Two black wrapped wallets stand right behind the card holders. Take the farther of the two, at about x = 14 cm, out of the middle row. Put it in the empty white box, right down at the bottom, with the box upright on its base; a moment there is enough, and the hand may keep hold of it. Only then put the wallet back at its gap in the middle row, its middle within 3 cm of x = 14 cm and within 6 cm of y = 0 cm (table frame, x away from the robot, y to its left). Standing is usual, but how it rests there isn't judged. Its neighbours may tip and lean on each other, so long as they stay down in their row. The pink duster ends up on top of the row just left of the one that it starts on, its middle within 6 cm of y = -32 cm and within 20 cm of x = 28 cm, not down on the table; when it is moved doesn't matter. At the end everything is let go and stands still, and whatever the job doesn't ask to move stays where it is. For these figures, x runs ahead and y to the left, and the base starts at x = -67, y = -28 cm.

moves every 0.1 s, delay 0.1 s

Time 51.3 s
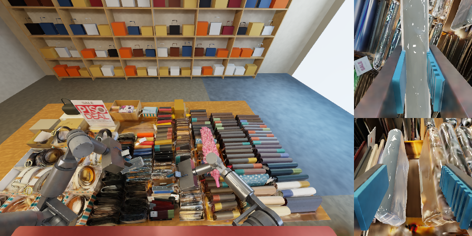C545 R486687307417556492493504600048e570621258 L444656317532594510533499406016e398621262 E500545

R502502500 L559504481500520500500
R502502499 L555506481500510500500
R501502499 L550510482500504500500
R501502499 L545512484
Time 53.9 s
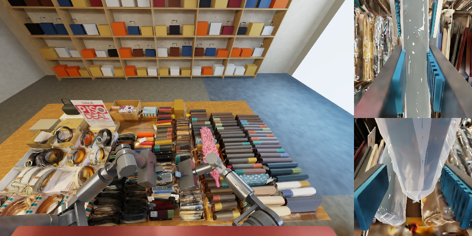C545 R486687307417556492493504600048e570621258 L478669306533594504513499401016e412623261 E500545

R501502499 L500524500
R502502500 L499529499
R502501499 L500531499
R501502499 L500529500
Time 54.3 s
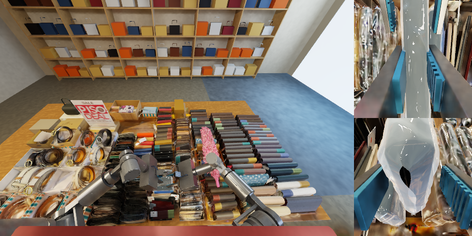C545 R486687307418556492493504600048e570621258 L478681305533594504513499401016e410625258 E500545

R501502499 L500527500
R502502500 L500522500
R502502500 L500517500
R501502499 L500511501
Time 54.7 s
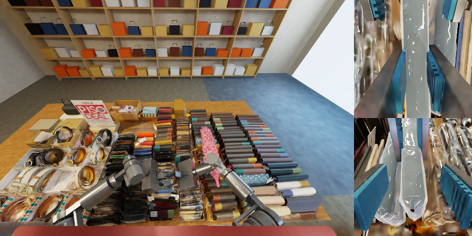C545 R486687307417556492493504600048e570621258 L478691306533594504513499401016e410625256 E500545

R501502499 L499506500
R502502500 L499503500
R502502499
R501502499
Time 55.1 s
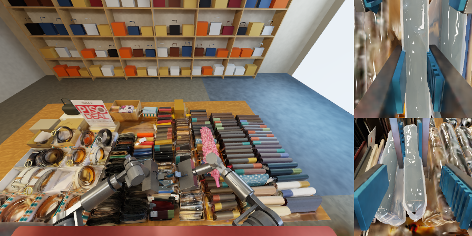C545 R486687307417556492493504600048e570621258 L478692306533594504513499401016e410626255 E500545

R501502499
R501502500
R502502500
R502501499
R501502499
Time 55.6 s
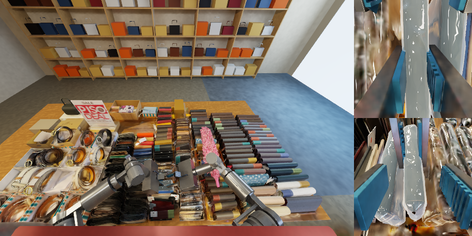C545 R486687307418556492493504600048e570621258 L478692306533594504513499401016e410626255 E500545

R501502499
R502502500
R502502499
R501502499
R502502500
R502502500 L500500500500500500514
R501502499 L500500500500500500507
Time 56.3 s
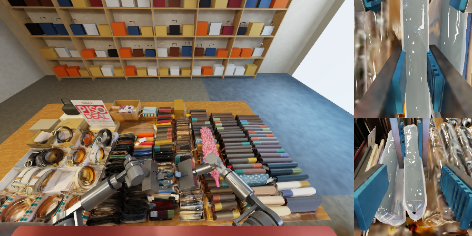C545 R486687307417556492492504600048e570621258 L478692306533594504513500401023e410626255 E500545

R501502499
R502502500
R502502500
R501502499
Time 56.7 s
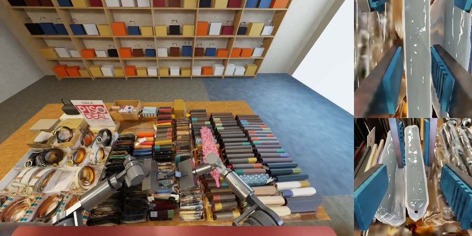C545 R486687307417556492493504600048e570621258 L478692306534594504513500401024e410626255 E500545

R501502499
R502502499 L500495500
R502502499 L500491500
R501501500500500500495 L500483499
R501501500500500500495 L500475499
R501501500501500499485 L496465500500500500506
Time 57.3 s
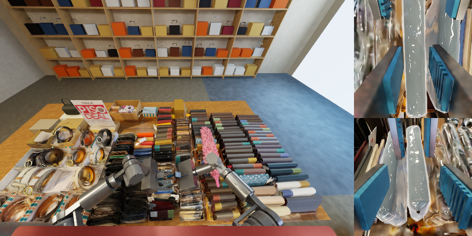C545 R486687307417556491492504600045e571621258 L477686305533594504513499401023e410625257 E500545

R500500501501500499486e508500503 L493457501500500500506
R499493502500500500490e510500504 L491454501500501500511
R499487503500500500493 L490451500500501500509
R502474502 L492464500500500500506
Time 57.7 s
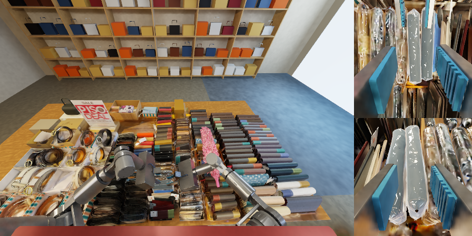C545 R486685308418557492493503600028e573622257 L474666305533594503512499401037e410623261 E500545

R506463500 L495477501
R514458500 L498489501
R518455500e524503500 L500497501
R515467499e522501504
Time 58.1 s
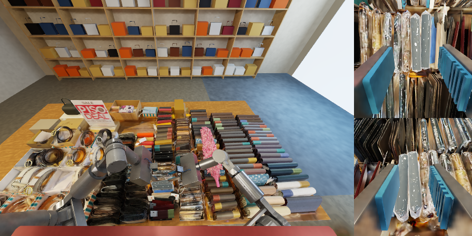C545 R491667308418557492493503600027e578623256 L473660306533594504512500401040e410621264 E500545

R510480499
R504490500
R501498500
hold
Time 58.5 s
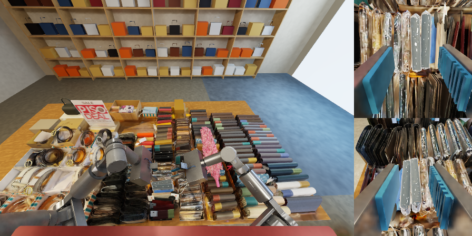C545 R493661308418557492492503600027e582623256 L473660306533594504512500401040e410621264 E500545

hold
hold
hold
hold
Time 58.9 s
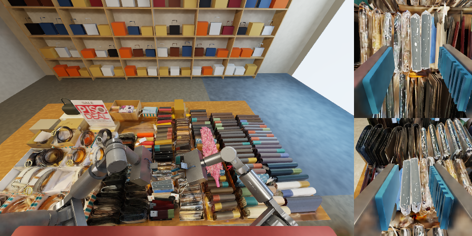C545 R493661308418557492492503600027e582623256 L473660306533594504512500401040e410621264 E500545

hold
hold
hold
hold
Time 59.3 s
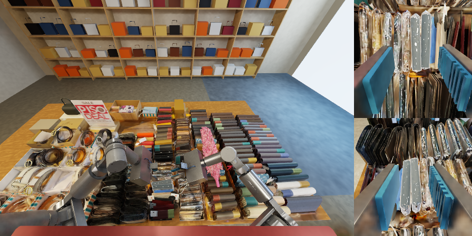C545 R493661308418557492492503600027e582623256 L473660306533594504512500401040e410621264 E500545

hold
hold
hold
hold
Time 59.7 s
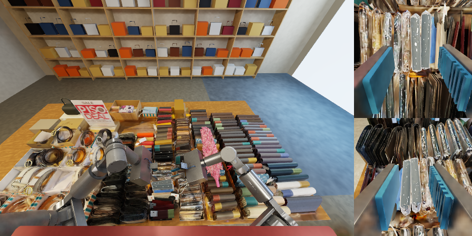C545 R493661308418557492492503600027e582623256 L473660306533594504512500401040e410621264 E500545

done
